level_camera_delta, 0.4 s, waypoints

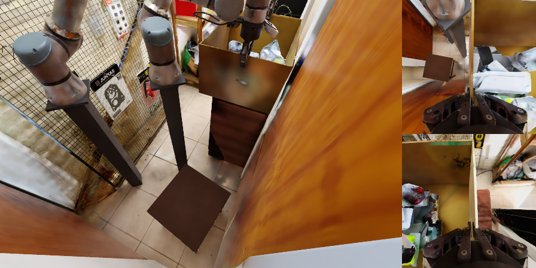R 377 444 1112, -10 99 4, 42 1 91, 7. L 184 442 686, 0 100 0, 41 0 91, 7. Camera 746, 0 81 58, 100 0 0

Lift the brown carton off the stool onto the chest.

R547528602500500500493 L544530602500500500493
